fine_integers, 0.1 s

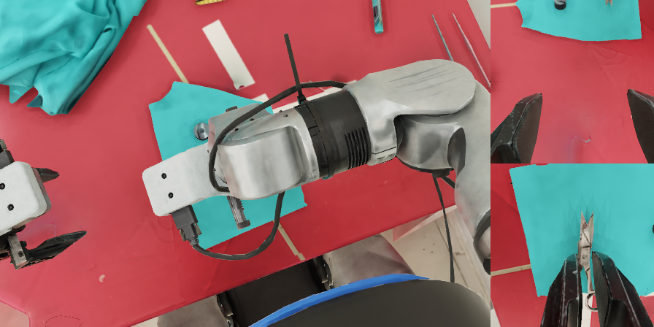R 204 1 39, -1 8 -100, 100 -2 -2, 8. L 233 173 92, 5 -69 -72, -100 -8 1, 60. Camera 103 26 749, 16 -6 -99, -35 -94 0
20400,115,3883,-21933,-21550,-685,823,23296,17319,9175,18582,-17018,7294,5992

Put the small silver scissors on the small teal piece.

20404,1194,1402,-22290,-21332,-586,252,23519,17663,9260,18703,-16999,7342,6030
